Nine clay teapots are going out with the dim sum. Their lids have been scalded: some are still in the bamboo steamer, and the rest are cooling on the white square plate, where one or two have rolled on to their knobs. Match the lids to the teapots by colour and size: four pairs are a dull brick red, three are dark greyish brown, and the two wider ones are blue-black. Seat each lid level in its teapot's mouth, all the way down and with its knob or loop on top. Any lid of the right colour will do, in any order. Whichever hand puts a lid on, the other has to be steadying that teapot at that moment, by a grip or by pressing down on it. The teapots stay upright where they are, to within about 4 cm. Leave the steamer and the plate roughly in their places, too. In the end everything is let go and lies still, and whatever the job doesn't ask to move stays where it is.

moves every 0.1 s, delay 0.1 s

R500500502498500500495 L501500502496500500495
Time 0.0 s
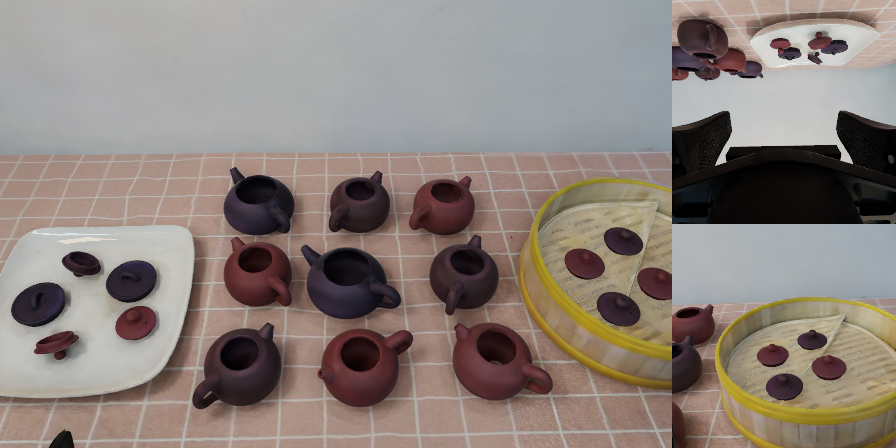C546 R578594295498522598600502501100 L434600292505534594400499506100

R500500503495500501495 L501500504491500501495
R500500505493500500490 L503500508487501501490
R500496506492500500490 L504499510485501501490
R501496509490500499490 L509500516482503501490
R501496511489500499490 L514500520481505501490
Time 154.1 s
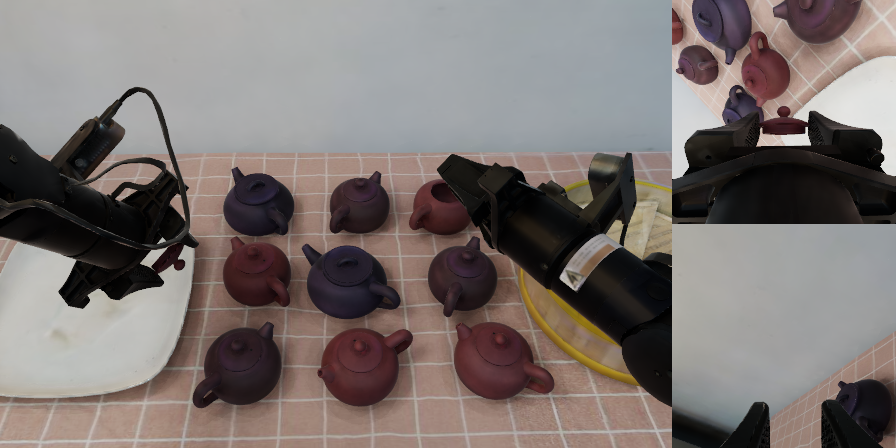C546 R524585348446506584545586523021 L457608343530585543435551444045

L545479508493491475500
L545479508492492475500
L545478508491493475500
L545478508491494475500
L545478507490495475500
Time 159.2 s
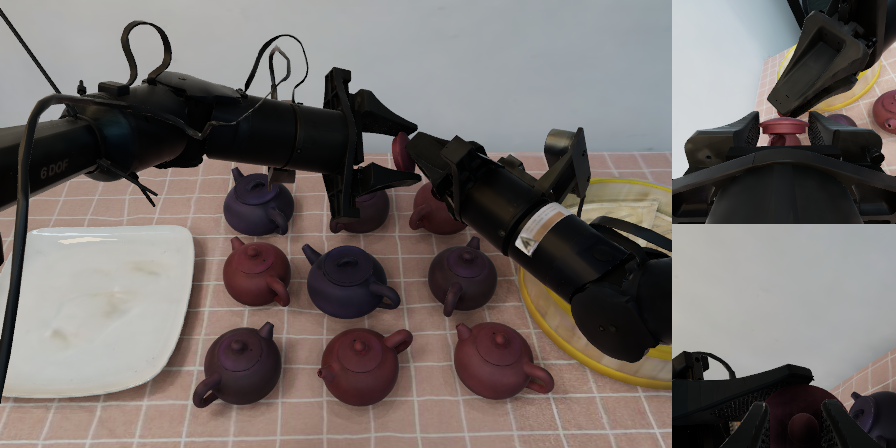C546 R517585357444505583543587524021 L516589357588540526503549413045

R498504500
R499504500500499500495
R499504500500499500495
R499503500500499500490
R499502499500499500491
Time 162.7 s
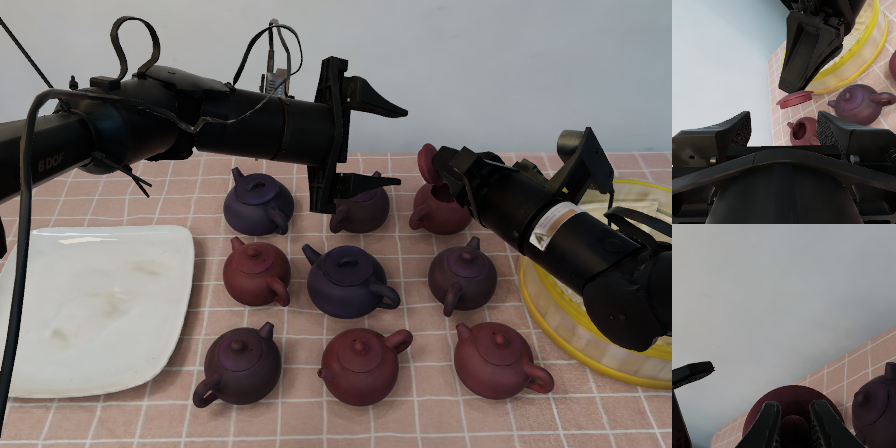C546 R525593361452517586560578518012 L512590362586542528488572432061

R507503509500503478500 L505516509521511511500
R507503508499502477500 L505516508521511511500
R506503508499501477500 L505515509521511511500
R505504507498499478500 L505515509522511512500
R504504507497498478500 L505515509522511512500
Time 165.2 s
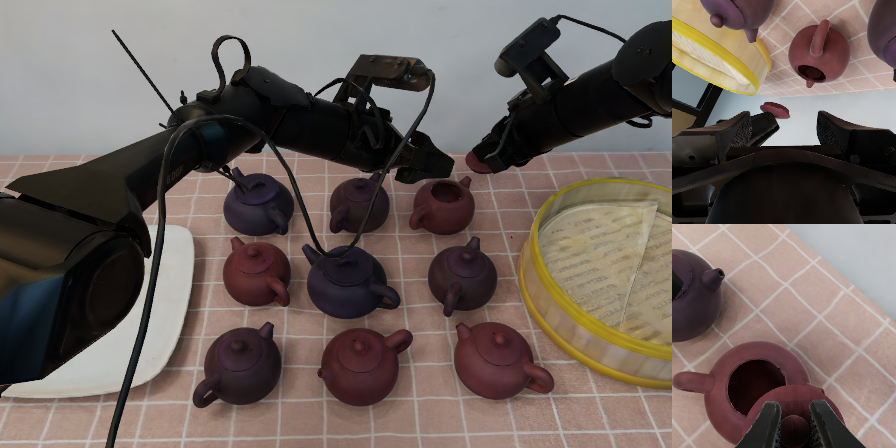C546 R541608382455576547567493574012 L524606375581552528450535579061

R501506505502477501500 L505516511521510510500
R501508505502478501500 L506517512521510510500
R501510506502482500500 L508520513518508508500
R500511506501486500500 L508521512514506506500
R499510505501489500500 L507521511510504505500
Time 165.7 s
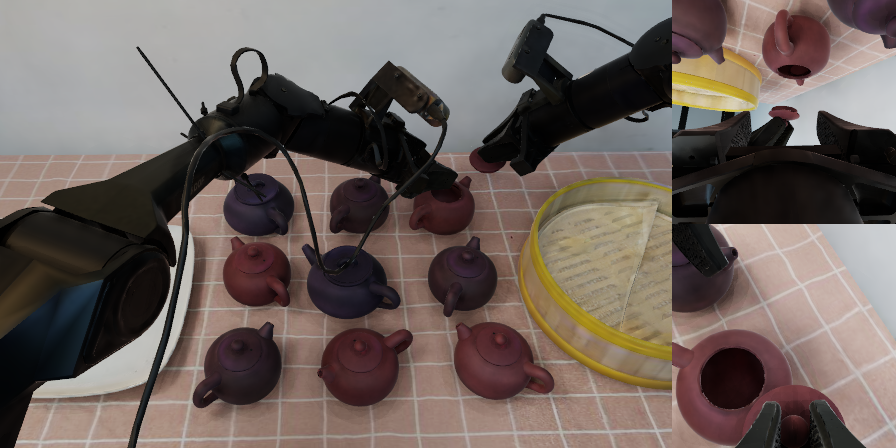C546 R543612387445575537545489589012 L527611379580552529462507592061

R498506501500493501500 L504516508506502504500
R494503497499496501500 L502514507503500503500
R491502494498497501500 L501513505
R489502493498498502500 L502514505
R487503492498498502500 L502515504
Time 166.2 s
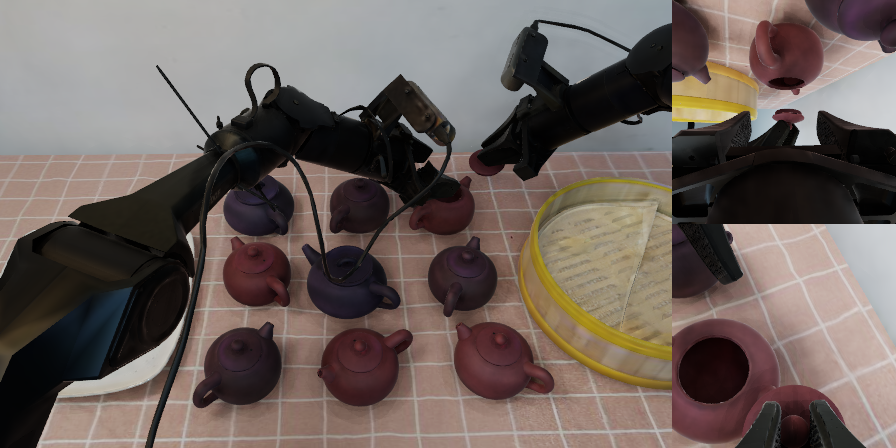C546 R544615389443574535539488591012 L529615381580552530465500594061

R486505491498498501500 L502515504
R486503492 L502514504
R488500494 L501511504
R491496495 L501508504
R493494496 L500505504
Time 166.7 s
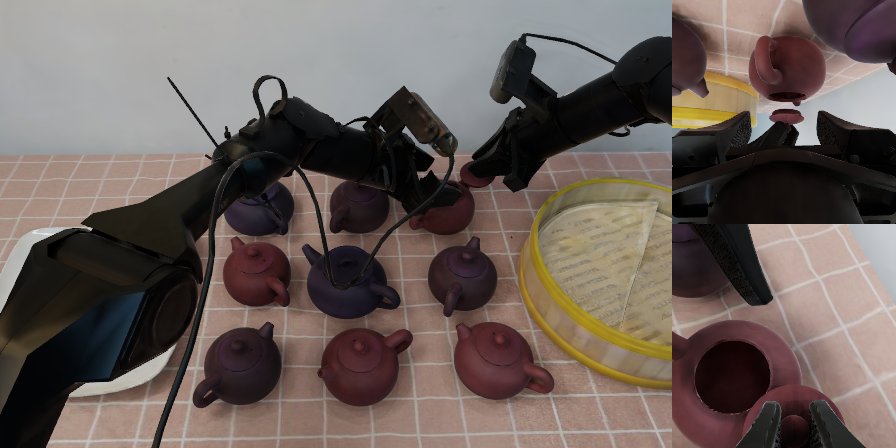C546 R541618387443575533538489592012 L530619381579553529465500594061

R495494497 L500505504
R495494497 L499505503
R494494497 L499506503
R495495497 L499505502
R496497497 L499505501
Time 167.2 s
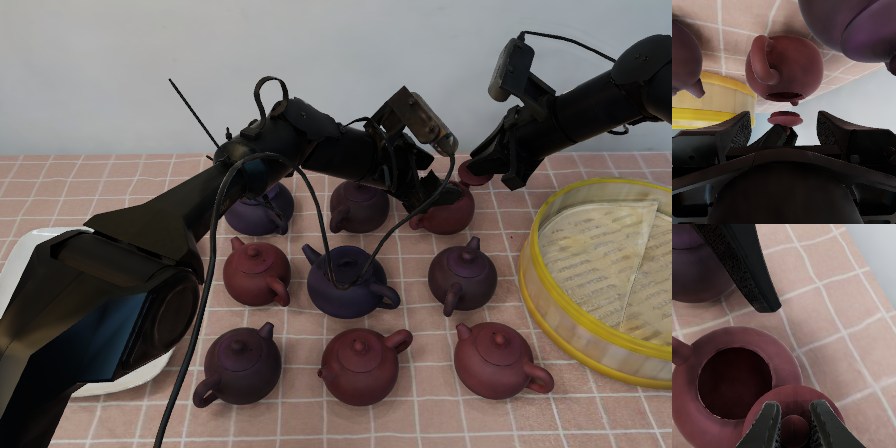C546 R540617387442575533538489592012 L530619382579553531464499593061

R497499497 L500503500
R498501497
R499501498
hold
hold
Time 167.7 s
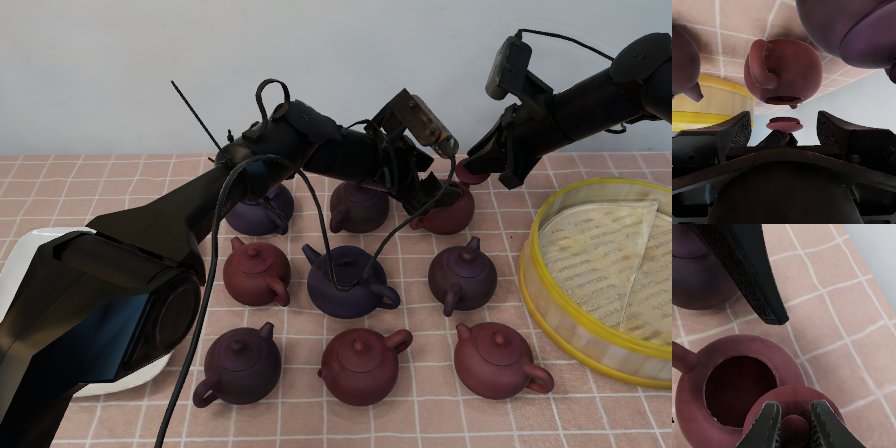C546 R539617386442574533538489592012 L530620382579553531464499593061

hold
R496505497 L502505502
R491509494 L504509503
R487511493 L506512503
R484510495 L506512502
R489505499 L505511501
R495501503 L503510501
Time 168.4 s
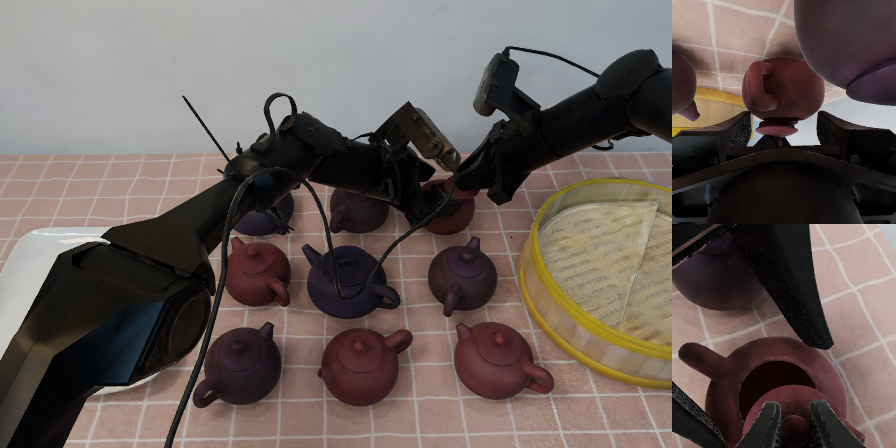C546 R535620383441575531537492592012 L531625382578554530464499593062

R500501503 L502508501
R503501504 L501512499
R503501504 L500511499
R503501504 L500511499
R503501503 L499511498
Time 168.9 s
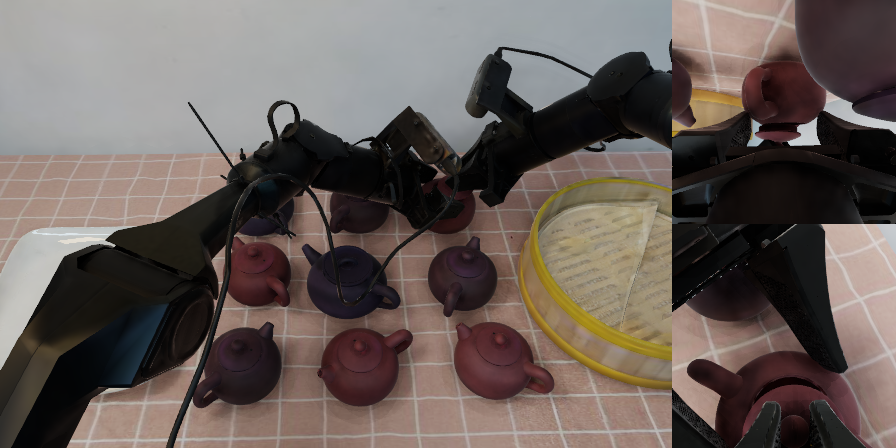C546 R534620383441575531537491592012 L532626383579552532464498593062

R502501502 L499511498
R499505499 L499511498
R496508497 L499511498
R496507497 L499510498
R493508495 L499510498
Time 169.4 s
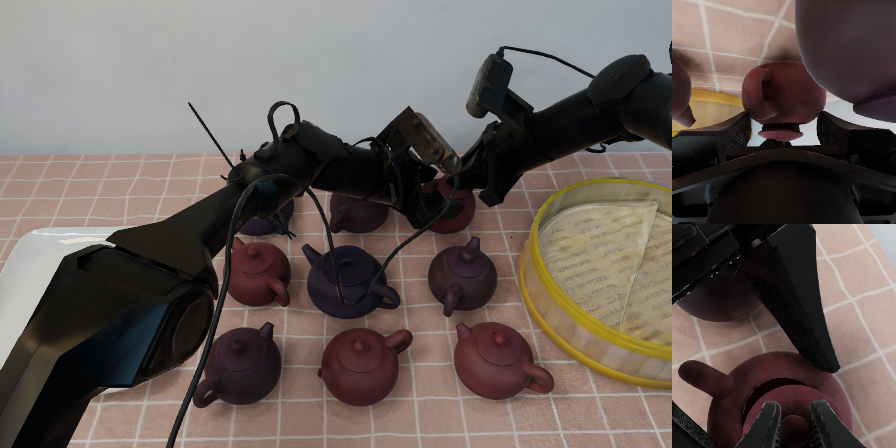C546 R534620383442574534539489592012 L532626383579552532464498593062

R491509494 L499509498
R491509493 L499509498
R490510493 L499508498
R491510492 L499508498
R492509492 L499508498
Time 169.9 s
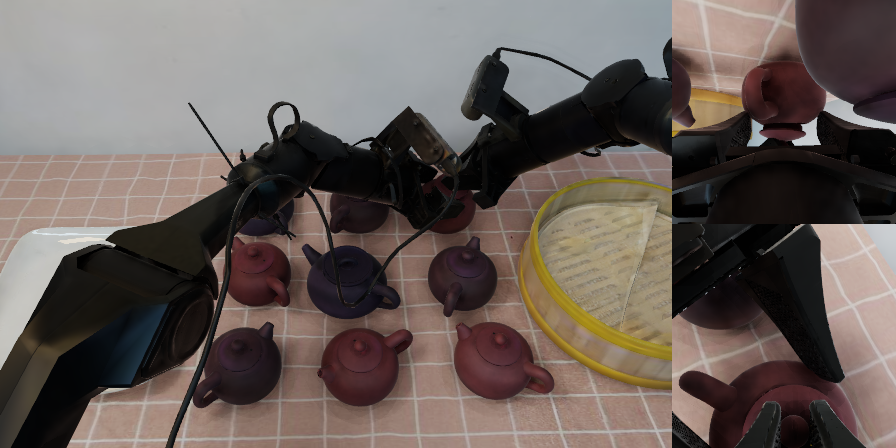C546 R532620383442573535539487591012 L532626383579552532464498593062

R494509493498498500500 L499508498
R497506495 L499507498
R498503497 L499507498
R498504497497498500500 L499507499
R497503497497498500500 L499507499
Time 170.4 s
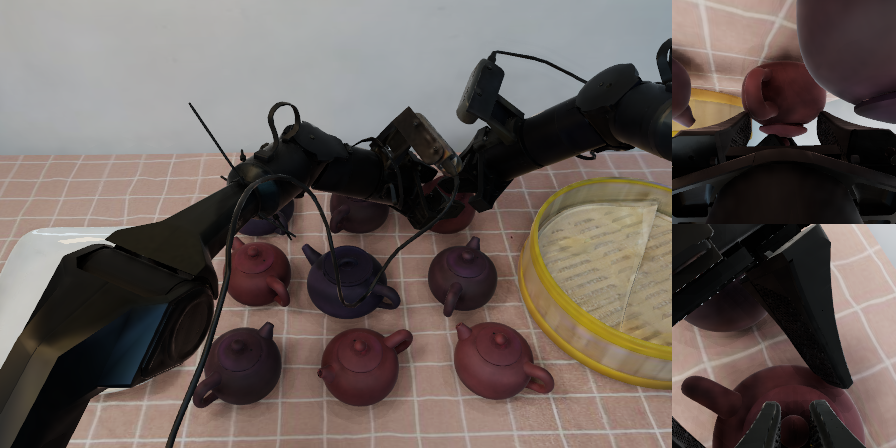C546 R531621383442573536539487591012 L532626383579552532463498593062

R497504496 L499507499
R498504496 L499506499
R498503496 L500506498
R498503496 L499505499
R498503496 L499505499
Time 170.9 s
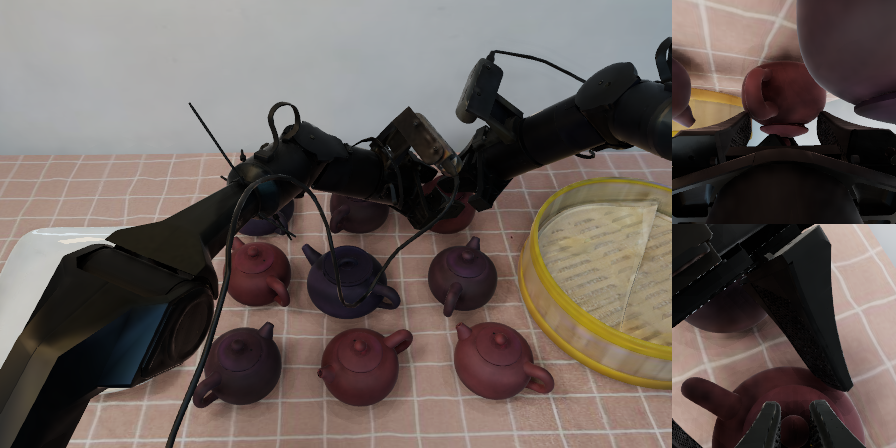C546 R531621383442574535539487591012 L532626383579552532463498593062

R498503496 L500505499
R498503496 L500505499
R498503497 L500505499
R498503497 L499505499
R499503497 L499505499
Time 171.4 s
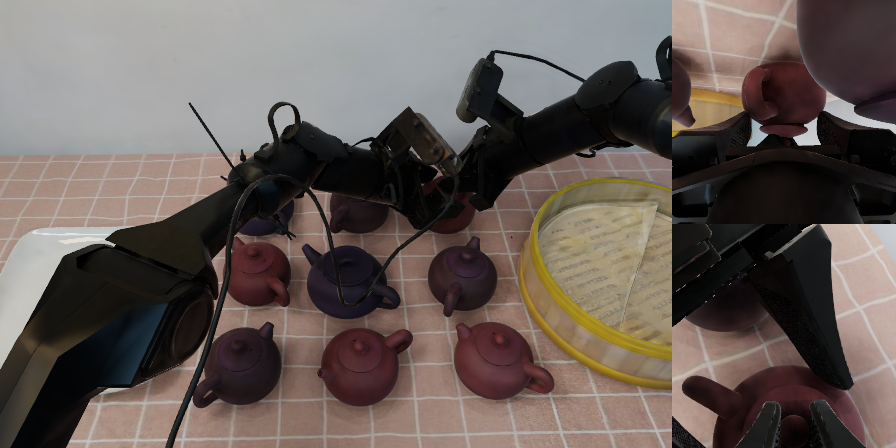C546 R531621383442574534538488592012 L532626383579552532463498593062

R500502498 L499506499
R500502498 L500505499
R500502498 L500505499
R500502498 L499505499
R500502498 L499505499
R500502499 L499505499
R500502498 L500505499
R500502499 L499505499
R499502499 L500505499
R500502499 L499505499
R500502499 L499505499
L500505499
L500505499
L499505499
R500501499500500500514 L500505499
R500501499500500500508 L500505499
L499505499
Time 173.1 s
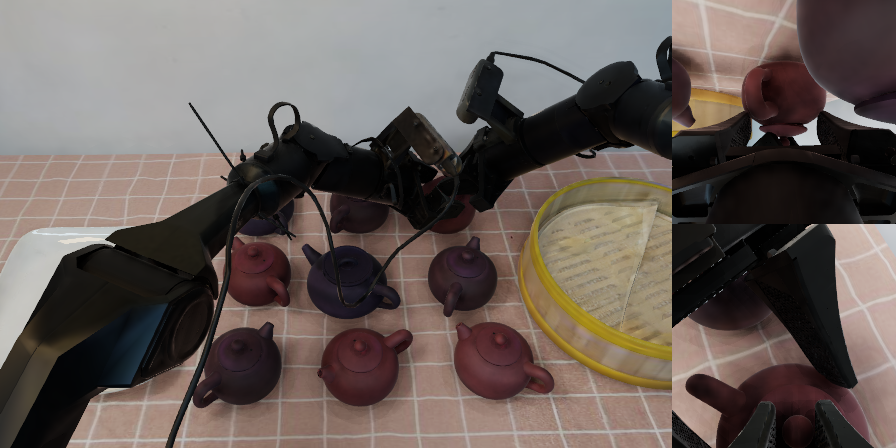C546 R531622382442574533538489592019 L532626383579552532463498593062

R500499502 L500505499
R500499502 L500505499
R500499502 L499505499
L499505499
R501492501 L500505499
R502485500503501500500 L500505499
R508474499504503500500 L499505499
R513463499505504500500 L499505499
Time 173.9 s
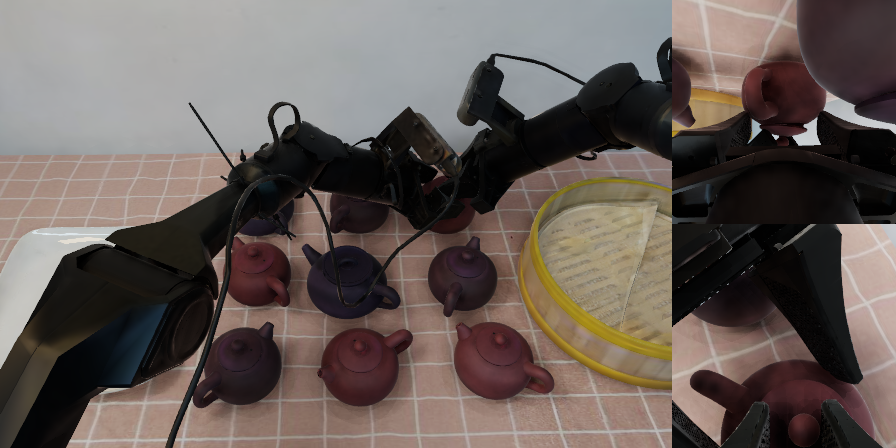C546 R532621382442574533538489592021 L532626383579552532463498593062

R522457502505509500519 L500498500500501499500
R531453506505515499519 L501491501501501499500
R530460510505515499511 L501490502
R533464513505515499500 L501476504504500498500
R535467516506515499500 L501461506507500497500
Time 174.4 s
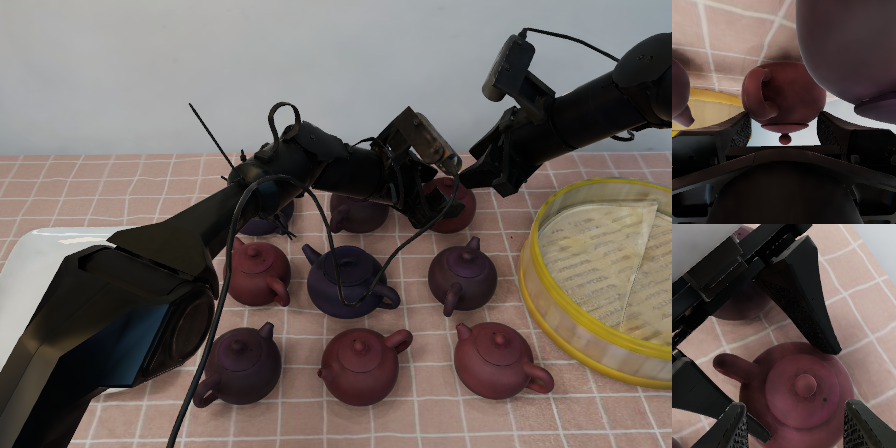C546 R537611378446575537546489588039 L532626383579552532463498593062

R530473516506512499500 L501461506507500497500
R522477515507509499500 L493450504506499497500
R513481513507506499500 L486438503506498497500
R509482512506505500500 L483430502506497496500
R509482512506504500500 L472429506505495496500
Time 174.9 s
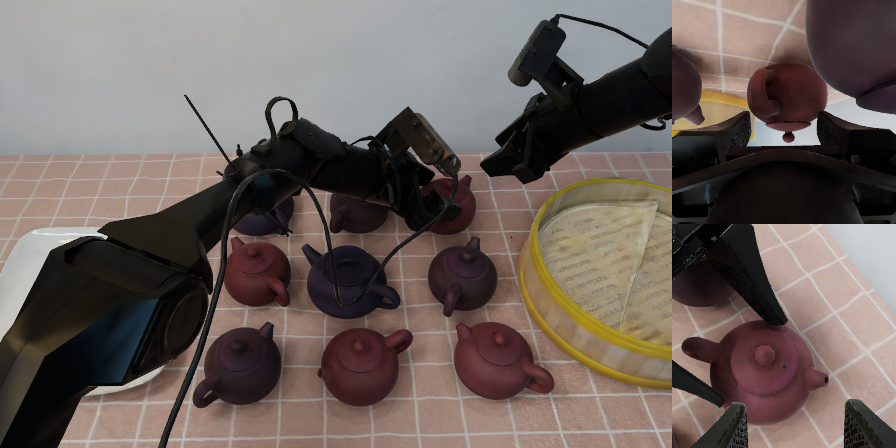C546 R544608380450576542553489584039 L530625381578554531464499593062

R508481512507504500500 L463433509504492497500
R507483511506503500500 L456439510502491498500
R505486509505502500500 L467446509503492497500
R503492505 L467448509503492497500
R501497502 L465449508503491497500
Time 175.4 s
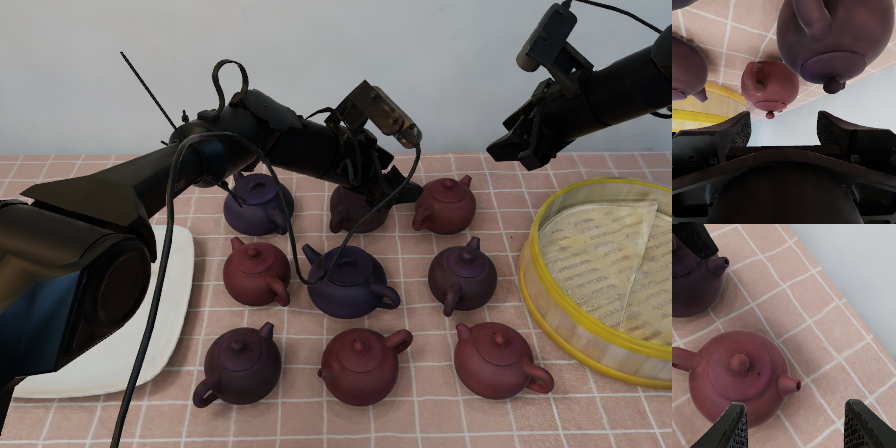C546 R546604382451574547555484582039 L517617381573559535456502590062

L459448508502490498500
L467449510504491497500
L466450511504491497500
L464451509504490497500
L457451509503489498500
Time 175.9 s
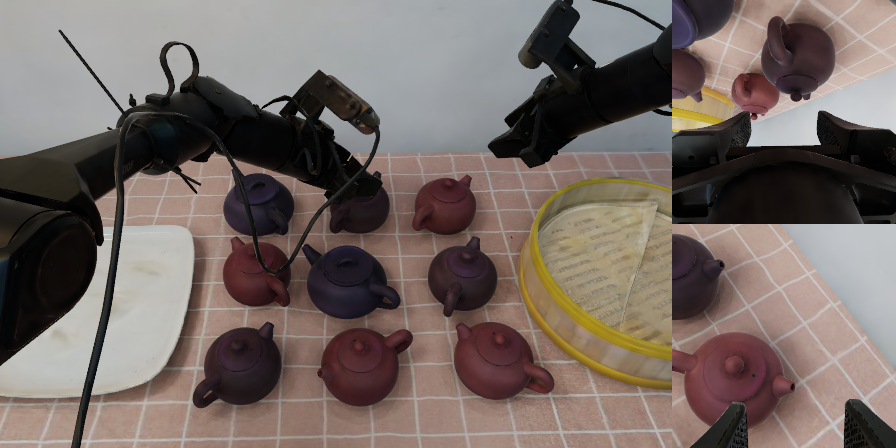C546 R546603383451573548555484582039 L503615380567564538447506585062

L467452510505491497500
L466452510505490497500
L463453509505490497500
L457453509505488498500
L466454510506490498500
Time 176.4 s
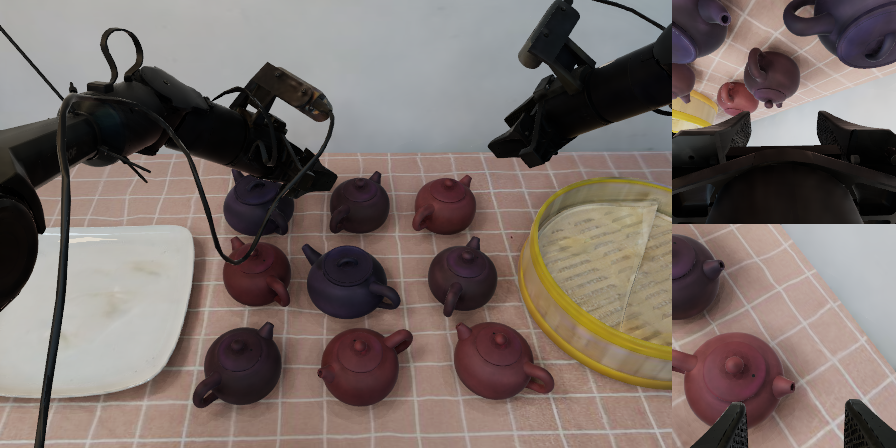C546 R546603383451573548555484582039 L488613380561567542438509578062

L465454510507490498500
L465455509507490498500
L464455509507490498500
L466455511507490498500
L472456510507492498500
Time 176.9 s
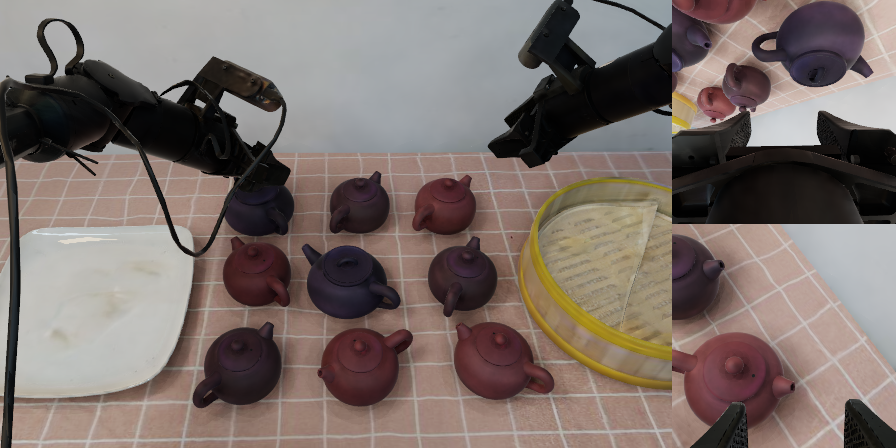C546 R546603383451573548555484582039 L474611381555570546429509570062

L478456510508493497500
L482457509508494497500
L485458508508495497500
L487458508509495497500
L488457508509496498500
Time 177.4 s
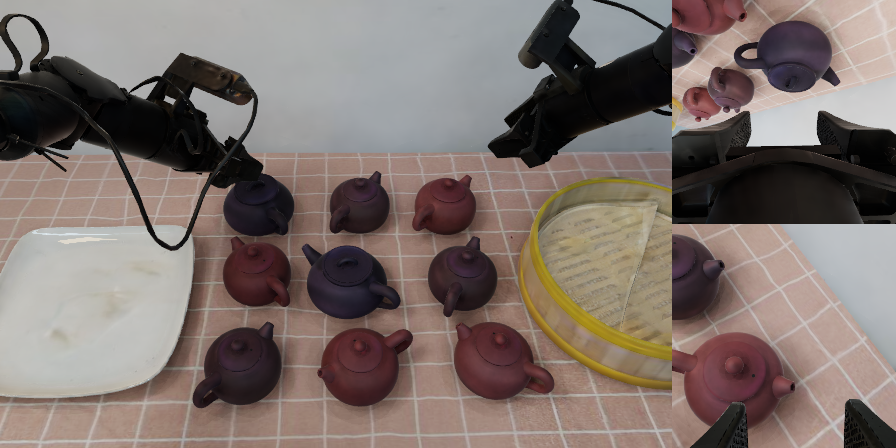C546 R546603383451573548555484582039 L467610381551571548425510565062

L488457509509496498500
L488457510509496498500
L490457509509496497500
L493458509509497497500
L495458508509497497500
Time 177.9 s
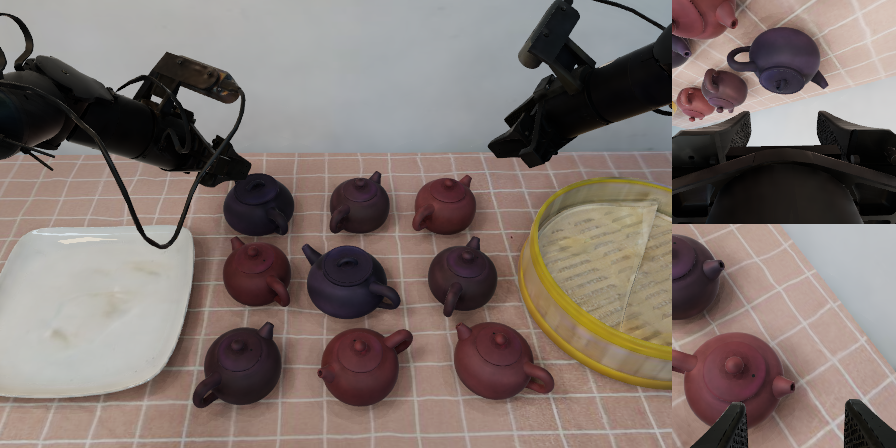C546 R546603383451573548555484582039 L463610381550571550423510563062

L497458509509498497500
L497458509509498497500
L497458509509498497500
L498463508508498498500
L500474505506499498500
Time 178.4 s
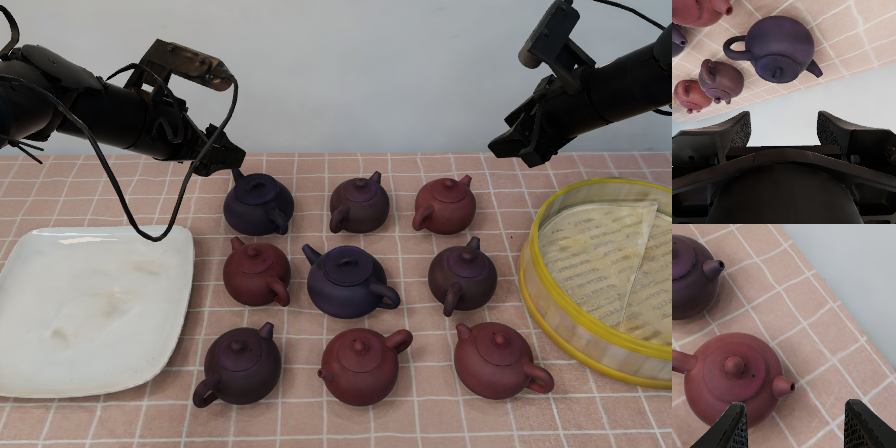C546 R546603383451573548556484582039 L462604382549569553422507562062

L501488502
L501498501
hold
hold
hold
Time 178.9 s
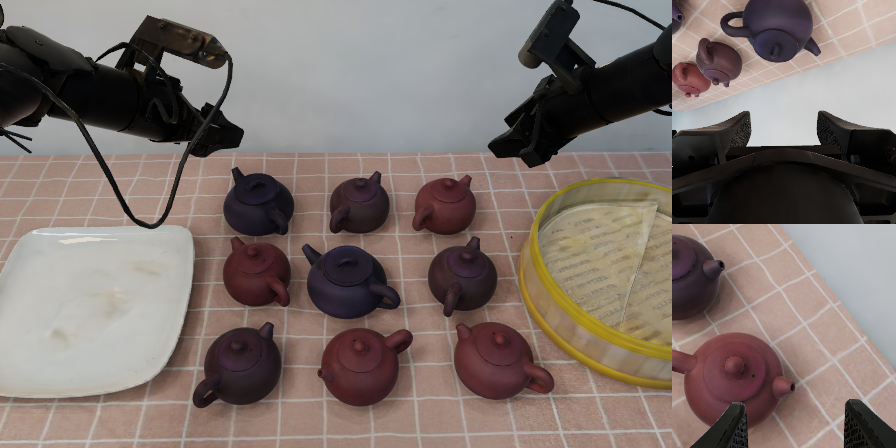C546 R546603383451573548556484582039 L462599383550566556422507562062

hold
hold
hold
hold
hold
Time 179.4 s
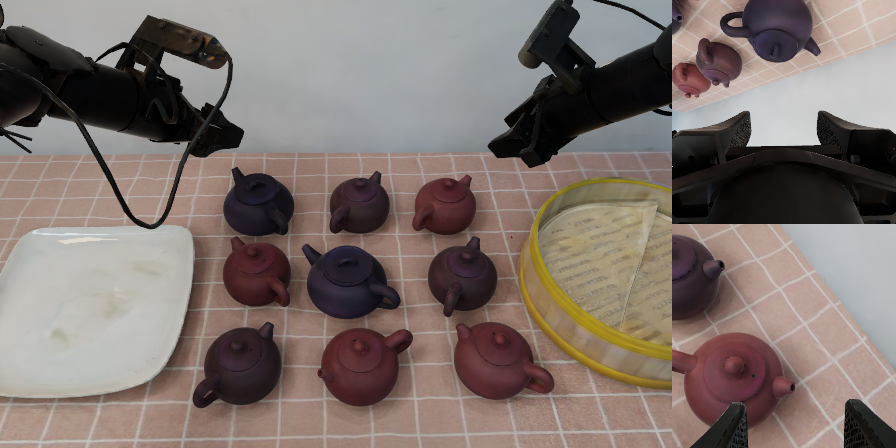C546 R546603383451573548556484582039 L462599383550566556422507562062

hold
hold
hold
hold
hold
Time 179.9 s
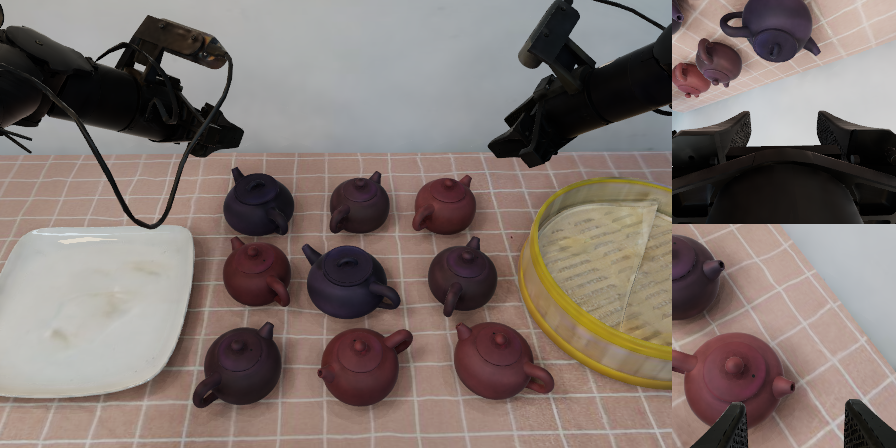C546 R546603383451573548556484582039 L462599383550566556422506562062

done
